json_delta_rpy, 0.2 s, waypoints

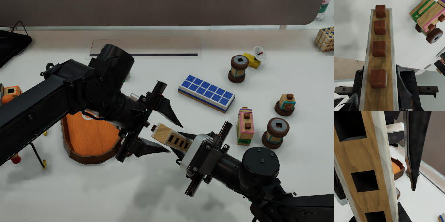R 341 -15 145, 62 78 -5, 70 -52 49, 31. L 332 2 180, -1 -71 -70, 70 -51 50, 54. Camera -1 3 698, 61 1 -79, 0 -100 -2

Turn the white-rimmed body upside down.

{"right": {"position": {"x": -1.6, "y": -2.0, "z": -2.8}, "rotation": {"roll": -2.5, "pitch": 1.3, "yaw": -0.5}, "grip": 0.21}, "left": {"position": {"x": -0.5, "y": 28.4, "z": 19.4}, "rotation": {"roll": 0.6, "pitch": -0.7, "yaw": 0.2}, "grip": 0.62}}
